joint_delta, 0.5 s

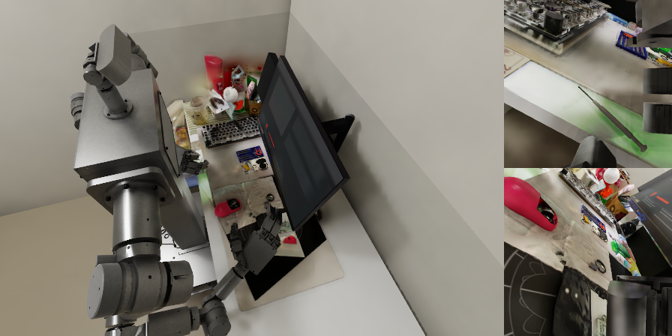R joints -132 95 -90 109 142 -54 73, 277 -213 143, 2 89 -45, -100 -2 -8, 110, tips -62 -34 151, -96 -159 147, -71 -178 144, -6 -90 64. L joints -18 -98 -98 100 -121 -81 20, 119 188 19, 50 24 -83, 81 -49 34, 37, tips -57 85 126, -62 129 122, -39 153 127, -11 105 32. Camera 181 -537 973, 16 55 -82, 96 -28 0

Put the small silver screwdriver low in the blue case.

R500500500500500500500502t500499500i500500500m500500500r500500500 L494501499489500498504502t500500500i500499500m500499500r500500500
